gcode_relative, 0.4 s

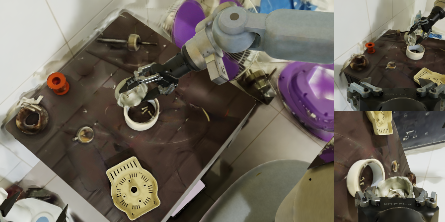R 495 16 80, 36 76 -54, 33 43 84, 80. L 431 315 154, 42 -71 -57, -86 -51 0, 103. Camera 166 228 951, 26 -26 -93, -71 -70 0

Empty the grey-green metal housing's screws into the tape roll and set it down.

T1 G91 G1 X-6.7 Y-0.5 Z-1.1 A-6.7 B-13.6 C7.5 S62.5
T2 G91 G1 X0.0 Y0.0 Z0.0 A0.0 B0.0 C0.0 S103.4
